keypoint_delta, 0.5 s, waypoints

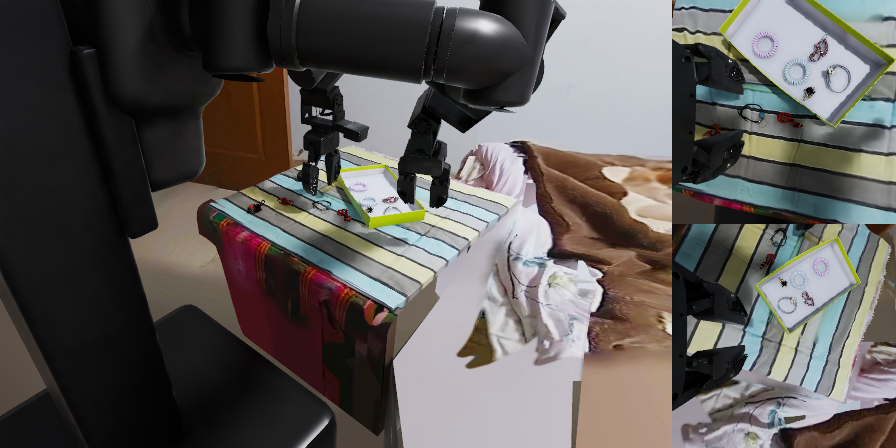R 194 506 889, 11 94 32, 94 0 -34, 34. L -35 568 1065, 0 100 0, -57 0 -82, 60. Camera 622, 0 54 84, 100 0 0

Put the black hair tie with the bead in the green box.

R500500500496500501505500498 L499544498503500504498500496
